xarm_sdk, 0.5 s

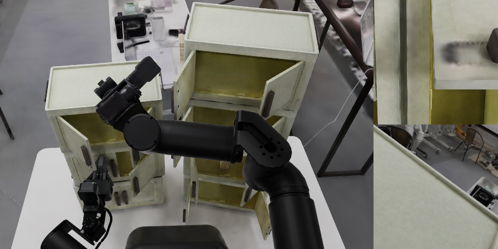R 595 185 572, 81 32 -50, -21 -63 -75, 0. L 532 229 332, 99 0 15, 0 -100 -1, 0. Camera -121 -9 1188, 69 -2 -72, -1 -100 2
right.set_servo_cartesian([594.8, 184.6, 572.1, -123.5, -25.8, -52.1])
right.set_gripper_position(0)
left.set_servo_cartesian([531.7, 229.2, 332.1, -2.3, -81.7, -177.4])
left.set_gripper_position(0)

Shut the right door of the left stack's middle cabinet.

right.set_servo_cartesian([593.2, 184.3, 563.4, -125.1, -25.7, -51.3])
left.set_servo_cartesian([463.5, 187.5, 338.2, -2.9, -81.9, -177.0])
